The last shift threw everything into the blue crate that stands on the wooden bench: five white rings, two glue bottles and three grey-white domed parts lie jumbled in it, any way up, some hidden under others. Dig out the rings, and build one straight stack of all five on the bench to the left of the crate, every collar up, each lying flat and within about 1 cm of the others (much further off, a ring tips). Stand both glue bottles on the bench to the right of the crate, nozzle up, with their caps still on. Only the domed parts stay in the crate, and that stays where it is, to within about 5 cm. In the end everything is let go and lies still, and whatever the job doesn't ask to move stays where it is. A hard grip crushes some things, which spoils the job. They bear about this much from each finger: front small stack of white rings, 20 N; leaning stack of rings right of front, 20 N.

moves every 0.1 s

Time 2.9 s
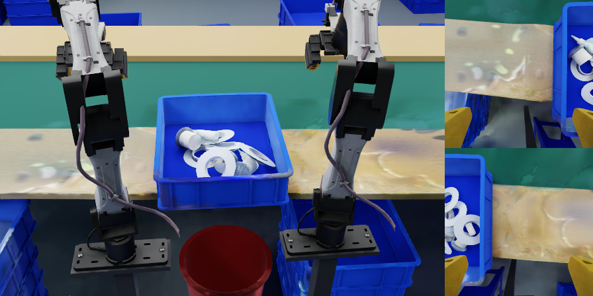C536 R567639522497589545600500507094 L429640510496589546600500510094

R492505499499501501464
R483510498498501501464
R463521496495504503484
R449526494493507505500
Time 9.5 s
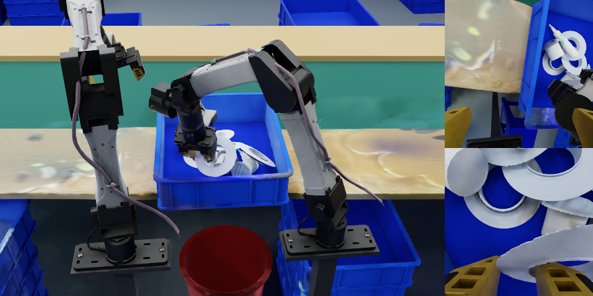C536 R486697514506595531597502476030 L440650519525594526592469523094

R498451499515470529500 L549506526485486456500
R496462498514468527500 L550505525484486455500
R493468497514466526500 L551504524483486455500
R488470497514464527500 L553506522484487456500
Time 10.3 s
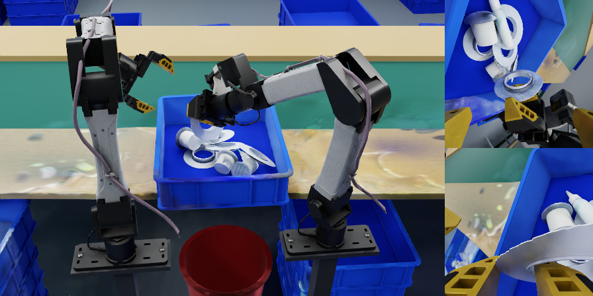C536 R482673524427552544568560542030 L465660532577562516546429554094

R476468489516460530500 L515497501494497488500
R475470489514461528500 L509497501496498492500
R475477489511462525500 L507498501497499494500
R479483487506468518500 L507499501498500495500
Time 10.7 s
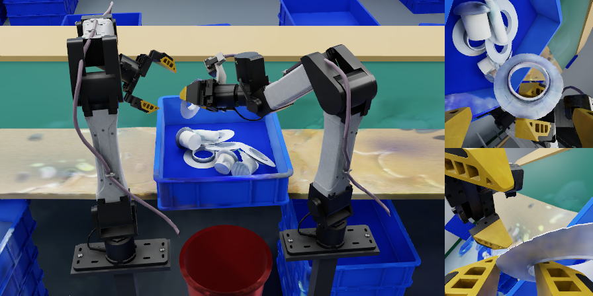C536 R475663527405518524530565570030 L466659532580558516541428557094

R482482488503474513500 L506500501498500495500
R487478490502482510500 L505500501498500496500
R491479493502488507500 L503501500
R495487494501492504500
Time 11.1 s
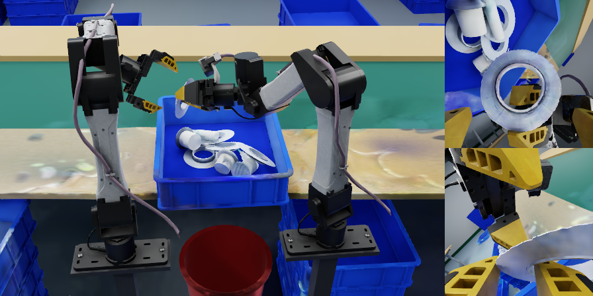C536 R472661525401511510514566574030 L468659532582556515538428558094

R496489497501495503500
R496489499502496503500
R496489499502496503500
R497491499501497502500
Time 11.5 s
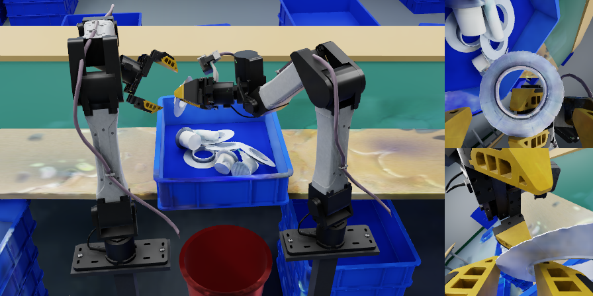C536 R472659525401509507511565575030 L468659532582555515538428558094

R498495499
R499498500
hold
hold
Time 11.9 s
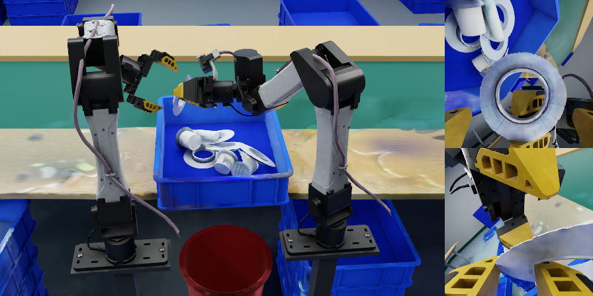C536 R471658524400508505509566575030 L468659532582555515538428558094

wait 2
L502501501
L504502501501501501500
L508503501
L510505501
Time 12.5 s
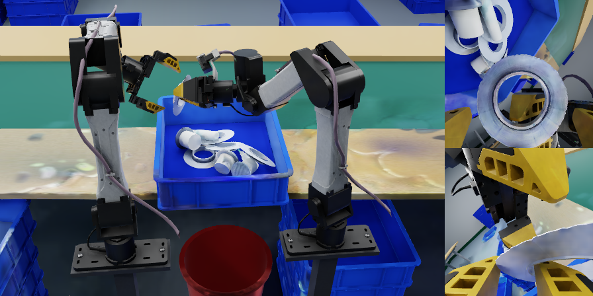C536 R471658525400508505509566575030 L470660533582555515539427556094

L510505501
L510505500
L508503499
L507502498
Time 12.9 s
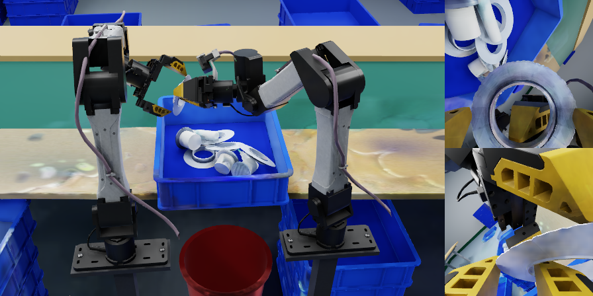C536 R471658525400508505509566575030 L473664534582555514539427557094

L505499498
L504498498
L503496499501499502495
L502495498501499502495
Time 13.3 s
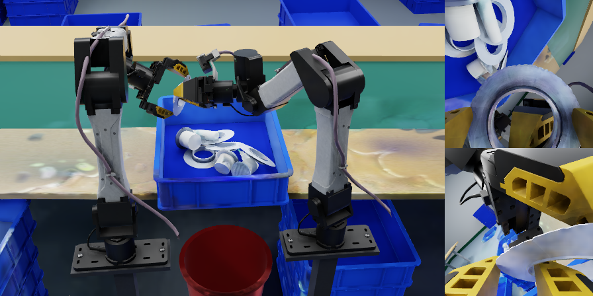C536 R471658525400508505509566575030 L475665535582555514538428558091

L501494498501500502495
L501494497501500502495
L501494497502500502495
L500494497502500502495
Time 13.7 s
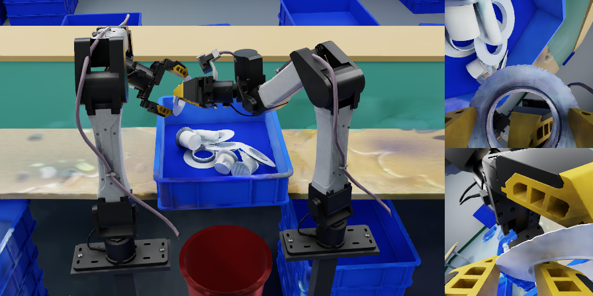C536 R471658525400508506509566575030 L475665535582555514538428558084

L500494497502500502495
L500494497502500502495
L500495497
L501496498
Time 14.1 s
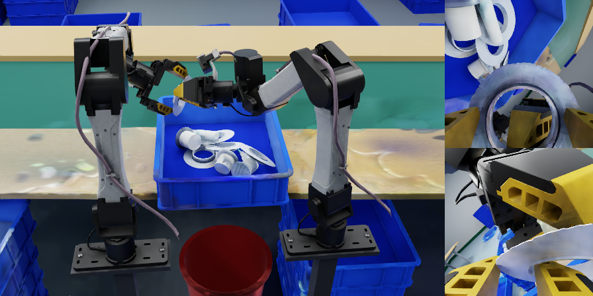C536 R471658525400508505509566575030 L475664534581557515540429558078

L501497499
L501498499
L501498500
L501498500
L501498499
L501498500
L501498500
L501498500
L501498500
L501498500
L501498500
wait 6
L501499500500500499495
L501499500500500499495
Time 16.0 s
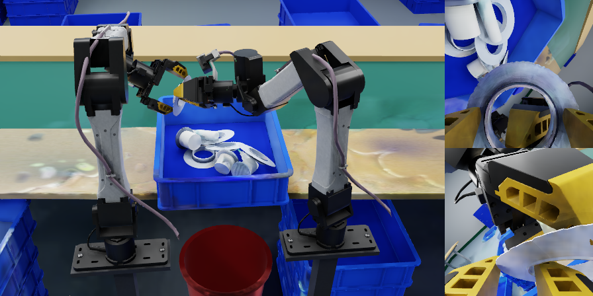C536 R471658524400508505509566575030 L475664534581556515539428558075

L500500500500500500495
L500500500500500501495
L500501500500500501495
L500500500501500501495
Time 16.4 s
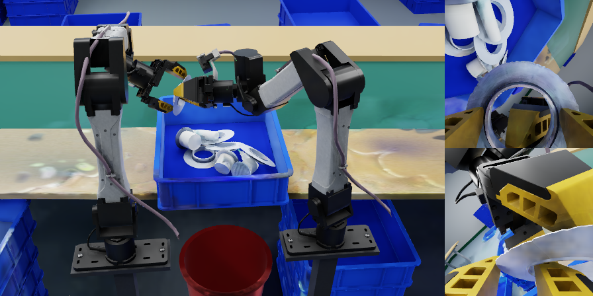C536 R471658525400508505509565575030 L475664534581556515539428558068

L500500500500500501495
hold
hold
hold
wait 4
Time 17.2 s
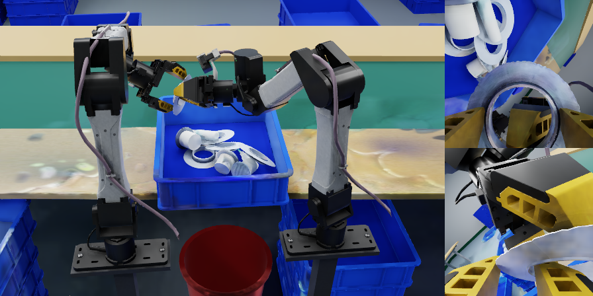C536 R471658525400508505509565575030 L475664534581556515539428558067

R500500500500500500516 L500500500501500500495
R501500500500500500516 L500500500501500500508
R501500499500500500508 L498501501
R500500498 L494505503
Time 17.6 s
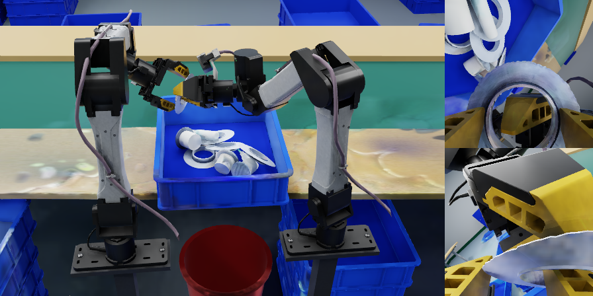C536 R471658525400508506510565575045 L477662533582556514540427556067

R504500497 L491504503
R508500497 L490503503
R520500496500500499500 L482502504500500502500
R532501495501501497500 L474500507503500503500
R542509496503505490513 L461512510511501511500
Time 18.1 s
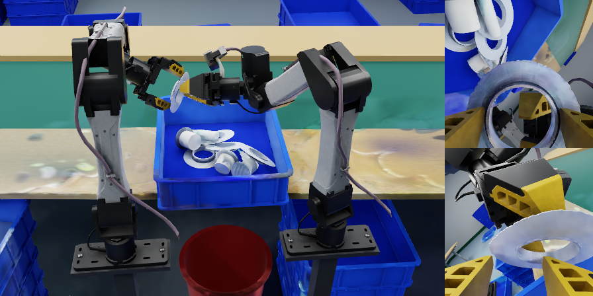C536 R478657525401510508513566574049 L472661533581557515540428556067

R545517496506507483513 L452526511517503519500
R540517493512505478506 L448538507521505529500
R536514496517504476500 L446544502524505535500
R533511502520501473500 L447544497524505540500
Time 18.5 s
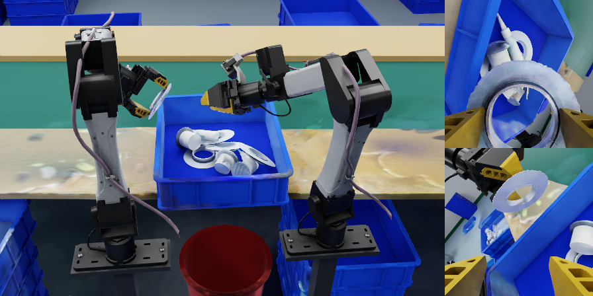C536 R492665522408537513535563570058 L458670535565570528560429538067

R531505508522498471500 L446540496523504542500
R531502510522493468500 L448543496520503543500
R532504509521488466500 L447546495517501544500
R532509510518482465500 L449551494514499545500
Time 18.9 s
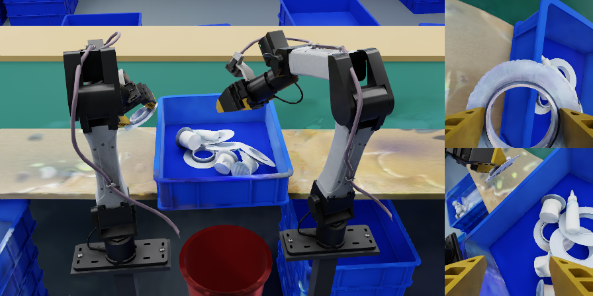C536 R503667521425565513548540578058 L445682535535580548586452518067

R532517511513478464500 L451553494512497545500
R533525509507473465500 L457556493508496541500
R533527508503469466500 L464558491504495537500
R533529506499464470500 L473549491500495528500
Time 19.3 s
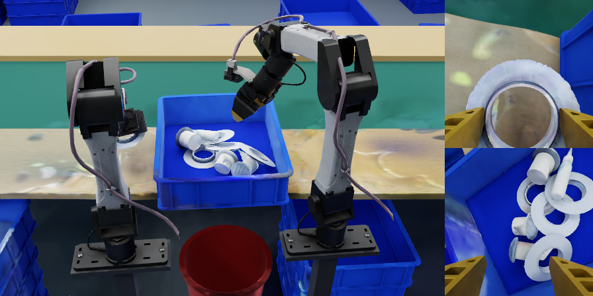C536 R512672520449586499541525588058 L436695536506579561597481515067

R532531504496461473500 L479541491497495521500
R530536501492460479500 L484530492495495514500
R529538498489460483500 L488521492495496509500
R523534498490467490500 L490514494496497507500
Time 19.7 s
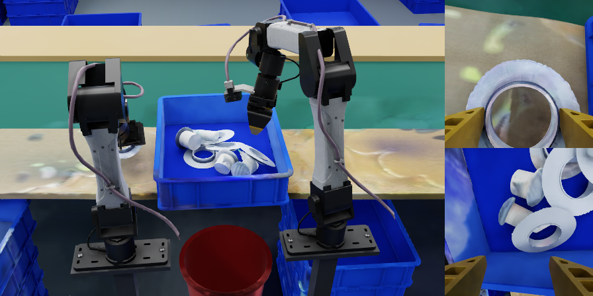C536 R522682520479595475512528595058 L433702534494579561598494517067

R517529498492475494500 L492512496497498505500
R510517500496485498500 L493512496497498505500
R505510500497491500500 L494512495497498504500
R502506500498496501500 L495511495496499503500
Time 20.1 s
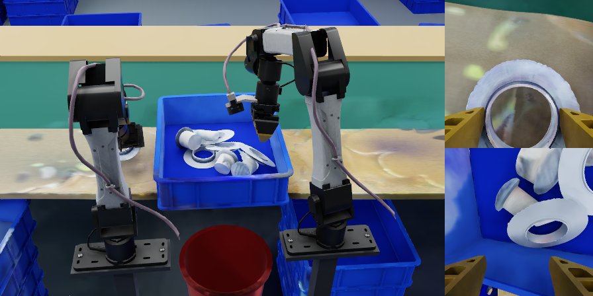C536 R526687519490594468495532595058 L432704534491580560598498518067

R501506500497498501500 L496506497498499502500
R500505500497499501500 L498502500
R500505500497499501500
R499505499497500501500
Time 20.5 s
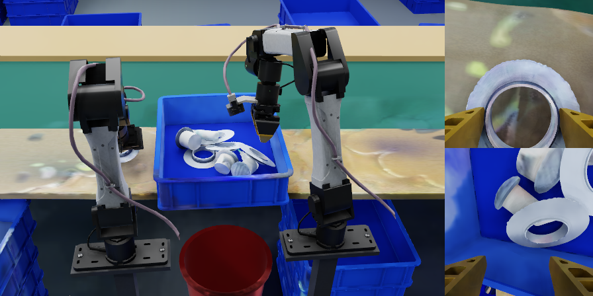C536 R526688520491594467493532594058 L431705533489580559598500519067

R499503499
hold
hold
R498500500
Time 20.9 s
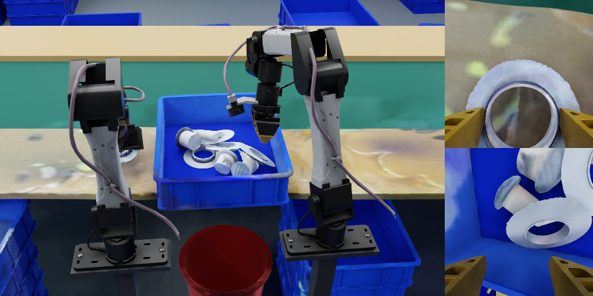C536 R526689519491593466493534594058 L431705533489580559598500519067

hold
hold
hold
hold
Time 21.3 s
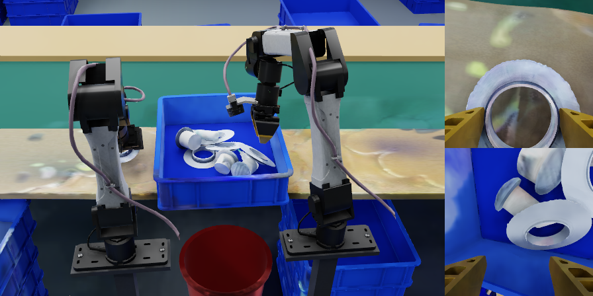C536 R526689519490593465493534594058 L431705533489580559598500519067

hold
R500504498 L499504500
R500508496 L499507499
R499515493500500501500 L498512497
R499523487 L497514496
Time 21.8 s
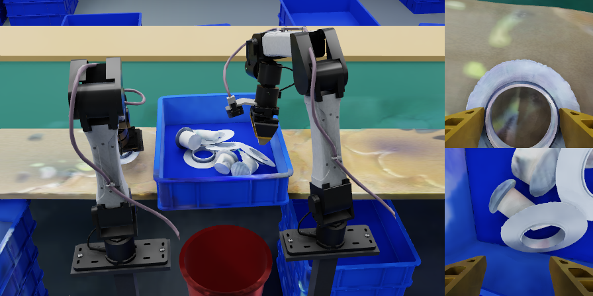C536 R525692520489594467493533594058 L431707534489580559598500519067

R499524483 L497514497
R498522483 L498513497
R498519485499500500495 L499510497
R498516485499500500495 L499507498
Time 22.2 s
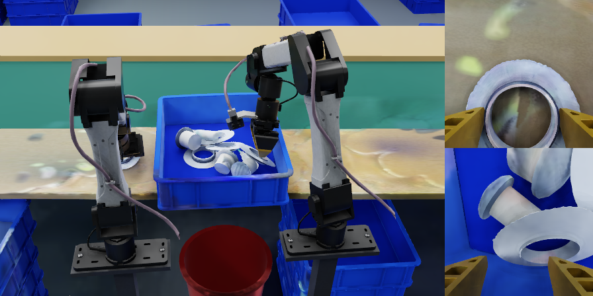C536 R526699518488593466493533594055 L431711533489580559598500519067

R497512486499500500495 L499504498
R497509487499500500495 L499502499
R496507489500500499495 L499501498
R497505489500500499495 L498501499
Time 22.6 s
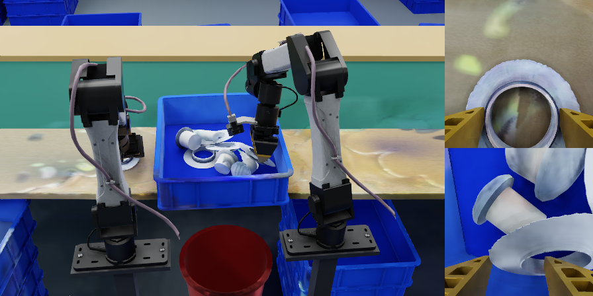C536 R525703516488593466493534594047 L431712533489580559598500519067

R497503490500500499495 L498501499
R499501491
R499501492500500499495
R499501491500500499495
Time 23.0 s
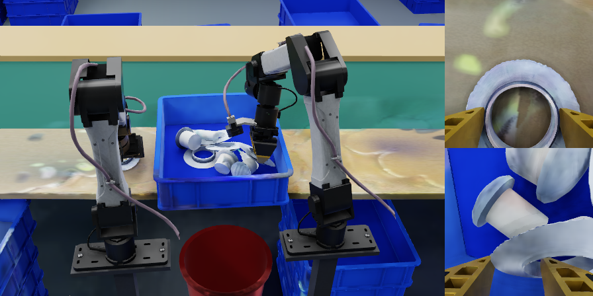C536 R525703516488593465493534594041 L431712533489580559598500518067

R499501491500500499495
R499498494500500500495
R499496498501500500495
R499497499501500500495
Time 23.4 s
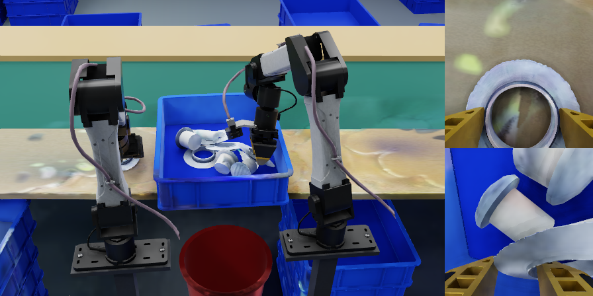C536 R525703514488593465493534594034 L431712533489580559598500518067

R499498499501500500495
R500500499500500500495
hold
hold
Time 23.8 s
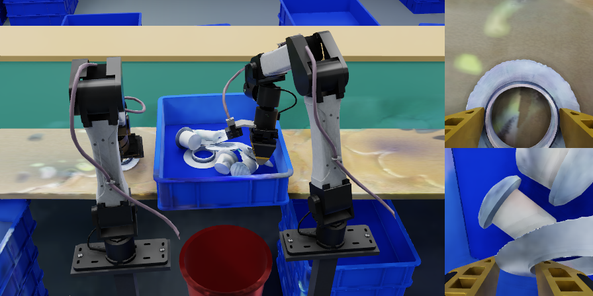C536 R525703514488593465494534594031 L431712533489580559598500518067

hold
R500500500500500500508
hold
hold
hold
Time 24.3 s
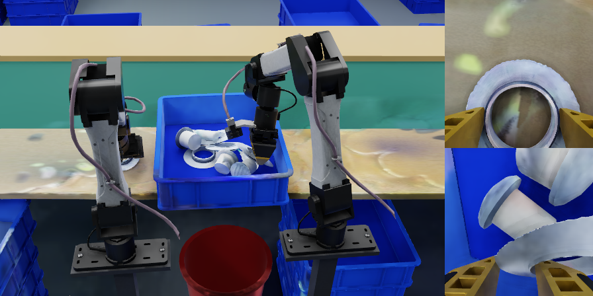C536 R525703514488593465494534594031 L431712533489580559598500518067

R500498500 L500500500500500500522
R500495500 L500500500500500500522
R500485500 L500500500500500500512
R500475501501500501500 L500499499
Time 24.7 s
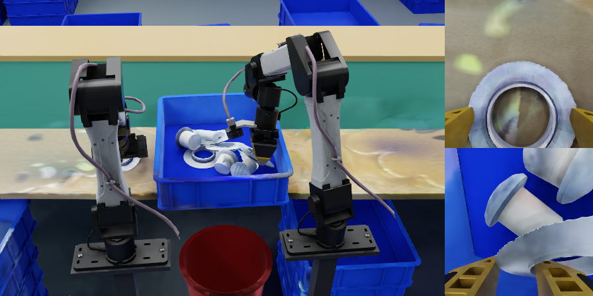C536 R526702512490592463494537593031 L431712533489580559598500518089

R492457508505501509500 L500496498
R484443517509503517500 L501492497
R474434522512505527500 L501480494
R468433524513506534500 L502466492502501501500
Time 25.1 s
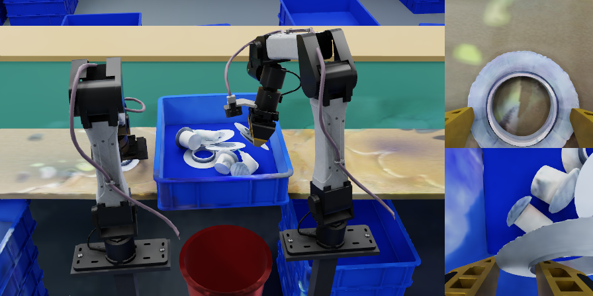C536 R521686515474592470492529595031 L431711530490583555598500518089

R464434524513506538500 L504444492512509503500
R461434523512506540500 L505430491519517504500
R459433524511505538500 L510428487524525506500
R458431524510505536500 L516433485525531507500
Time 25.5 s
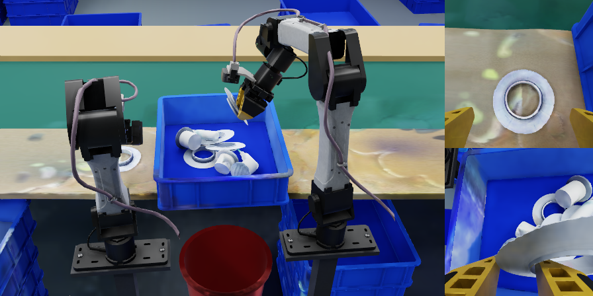C536 R509669521441579483489514598031 L431690527495569572600502505089

R466442520507504528500 L525442485525536508500
R474453514503503520500 L530446487526539509500
R485468508501503512500 L538451489527541509500
R491479507501502507500 L543453491529542509500
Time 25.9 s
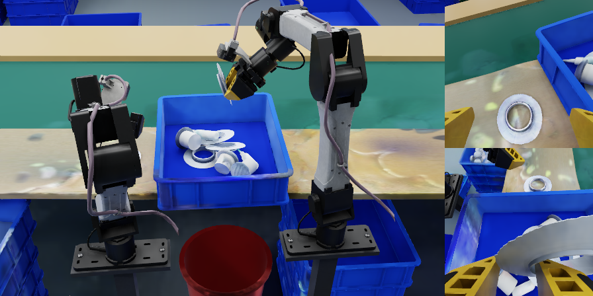C536 R503658525427567487491509599031 L437673524517547587595515474089

R495486505501501505500 L550458493530542509500
R496487505502501504500 L554464494529542509500
R496488505502500503500 L558473495528541508500
R496488504502500503500 L559480496526540508500
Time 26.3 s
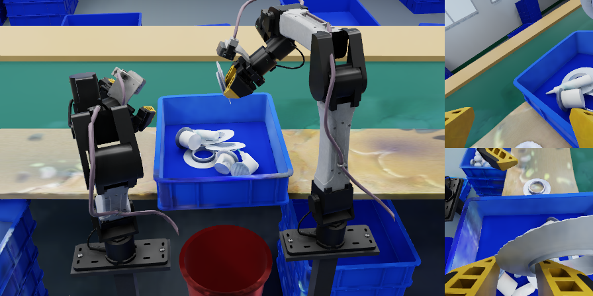C536 R502657525426566488491509599031 L448661525543522588579538452089

R497491503 L562489497523539507500
R498496501 L561491498522538507500
L563493499522537506500
L564492502522536507500
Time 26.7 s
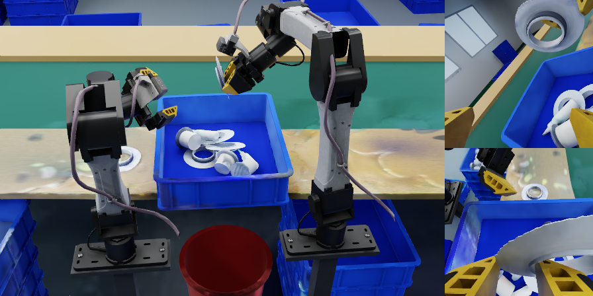C536 R501655526424564489491507599031 L469658528576504565549563439089

L565489507522533507500
L565484511524531506500
L552485510519523505500
L539489507513515503500
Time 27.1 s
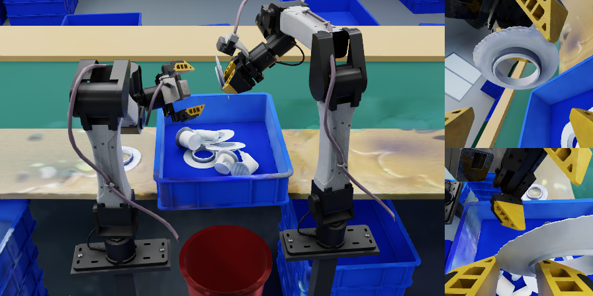C536 R501654526424564489491507599031 L488657532592499540526577442089

L522488503509508502500
L513489502506505501500
L507489502505503500500
L506491502503502500500
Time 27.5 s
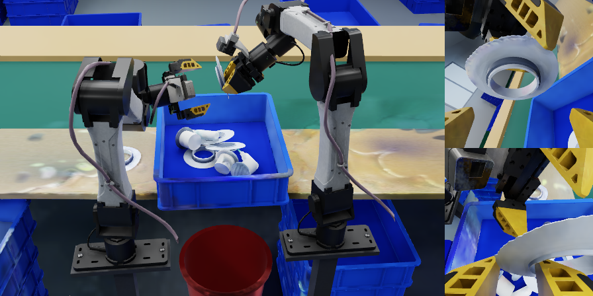C536 R501654526424564489491507599031 L491657532593498536523580445089

L506491502502502500500
R500502501 L506491502502502500500
L505493502
L503496501
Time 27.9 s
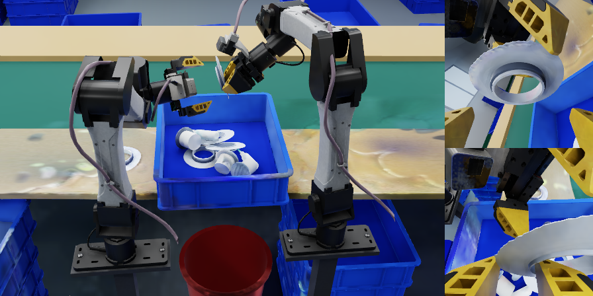C536 R501654526424564489491507599031 L492655533594498535522581446089

L501498500
hold
hold
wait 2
L503499501500499497500
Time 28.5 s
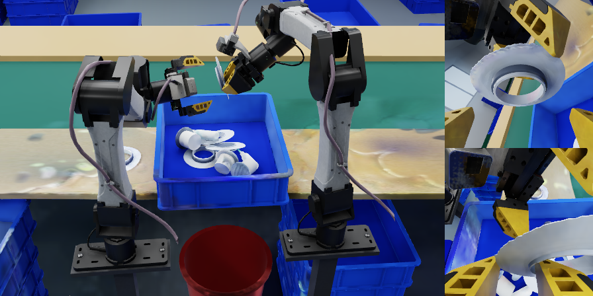C536 R501655526424565489491507599031 L492655533594498534522581446089

L505499501500498495500
L509501502497497493500
L510506504493496492500
L511508506491495493500
